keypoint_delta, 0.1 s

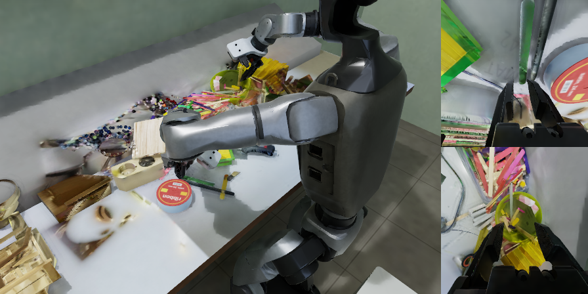R 55 464 856, -47 86 19, -46 -43 78, 49. L -93 595 564, -13 99 5, -33 0 -94, 21. Camera 608, 0 67 75, 100 0 0

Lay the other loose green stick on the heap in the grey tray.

R500500500503503497498499504 L502503499502500503499500494
